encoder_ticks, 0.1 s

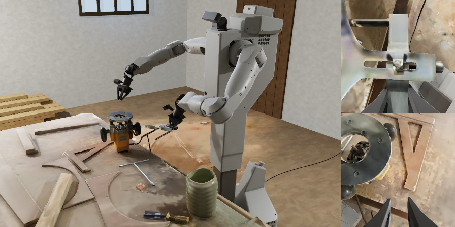R joints -50 -78 66 98 -64 -37 19, 602 -416 326, 49 33 -81, 56 -83 0, 21. L joints 60 37 -100 -122 94 43 -45, 355 -69 215, 22 -37 -90, -86 -52 1, 22. Camera 1022 1690 990, -33 -88 -34, -94 35 0
1481,1162,2803,3164,1323,1625,2260,21,2727,2473,907,665,3116,2539,1541,22

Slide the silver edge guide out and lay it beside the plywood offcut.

1477,1163,2799,3165,1324,1635,2272,20,2708,2520,910,659,3129,2504,1512,0
